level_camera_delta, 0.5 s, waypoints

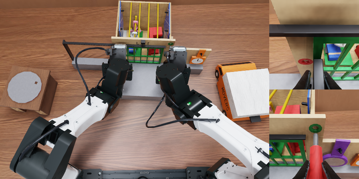R 119 697 349, 4 45 89, 100 -1 -4, 14. L -56 760 388, 6 48 88, 100 -1 -6, 12. Camera 893, 0 94 33, 100 0 0

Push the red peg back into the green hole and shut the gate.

R499494501501500500486 L507497501501498500499
